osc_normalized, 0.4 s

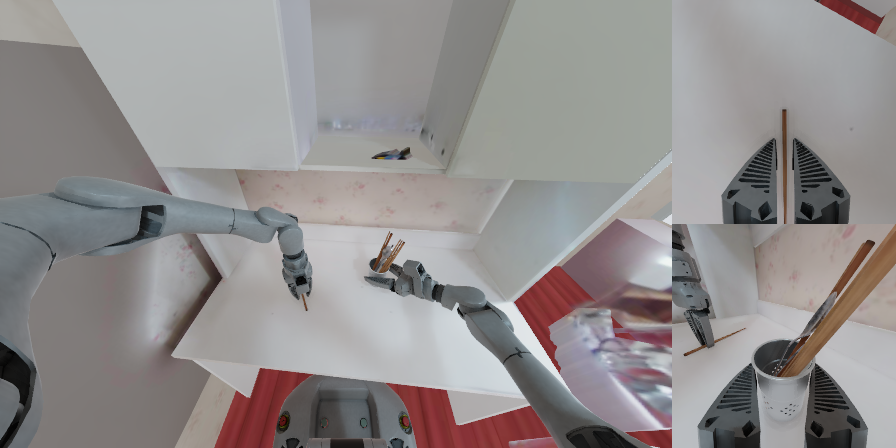R 546 -132 56, 63 68 -37, 73 -68 1, 100. L 462 163 16, 0 0 -100, -36 93 0, 29. Base. Camera 54 23 699, 78 1 -62, 0 -100 -1

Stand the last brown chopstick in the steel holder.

[0.000, 0.000, 0.000, 0.000, 0.000, 0.000, -0.59, 0.004, -0.004, 0.008, -0.003, -0.005, 0.002, 0.68, 0.000, 0.000, 0.000]
